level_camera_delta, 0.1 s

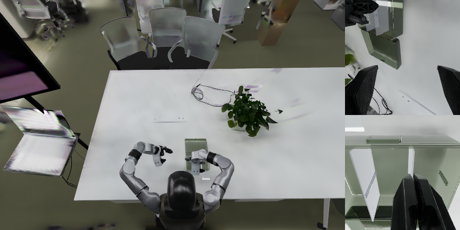R 125 1136 354, 0 100 5, -100 0 1, 1. L -51 1034 387, 60 79 13, -79 61 0, 66. Camera 1192, -1 83 55, 100 2 0

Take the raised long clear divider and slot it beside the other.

R501506501501500500499 L500500500500500500501
